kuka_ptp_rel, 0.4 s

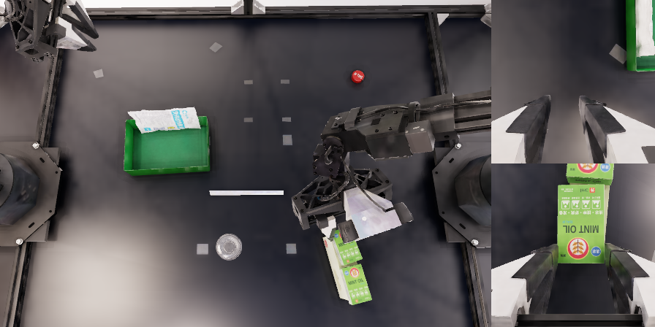R joints -7 10 30 33 71 -132, -78 -165 69, -55 -19 -81, -32 95 -1, 34. L joints 65 -17 33 -25 64 74, 236 265 174, 0 -43 -90, -100 0 0, 21. Camera -131 -4 693, 27 1 -96, 0 -100 -1

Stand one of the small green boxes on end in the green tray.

R: PTP_REL {A1 0.32, A2 -2.12, A3 -0.85, A4 -0.99, A5 1.55, A6 1.68}
R: GRIP(23.2)
L: GRIP(21.8)
